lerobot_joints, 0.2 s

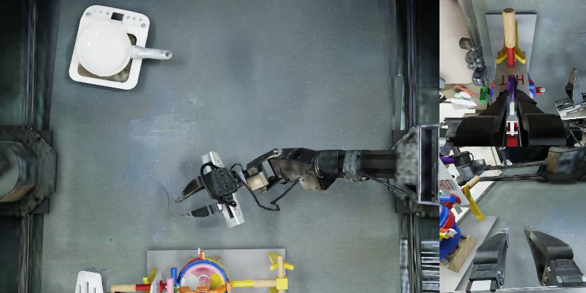R joints -3 26 29 -36 -47 29, -75 79 77, -39 89 -25, 92 36 -16, 22. L joints -47 -8 21 26 58 -59, -223 156 186, 1 -50 -87, 100 1 0, 3. Camera 0 7 849, 7 0 -100, 0 -100 0
{"right_j1.pos": -3.1, "right_j2.pos": 25.9, "right_j3.pos": 29.0, "right_j4.pos": -35.9, "right_j5.pos": -46.5, "right_j6.pos": 29.3, "right_grip.pos": 36, "left_j1.pos": -46.8, "left_j2.pos": -7.6, "left_j3.pos": 20.6, "left_j4.pos": 26.0, "left_j5.pos": 57.9, "left_j6.pos": -58.8, "left_grip.pos": 5}

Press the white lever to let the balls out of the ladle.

{"right_j1.pos": -3.0, "right_j2.pos": 25.5, "right_j3.pos": 28.6, "right_j4.pos": -36.1, "right_j5.pos": -46.3, "right_j6.pos": 29.7, "right_grip.pos": 33, "left_j1.pos": -46.8, "left_j2.pos": -7.6, "left_j3.pos": 20.6, "left_j4.pos": 26.0, "left_j5.pos": 57.9, "left_j6.pos": -58.8, "left_grip.pos": 4}
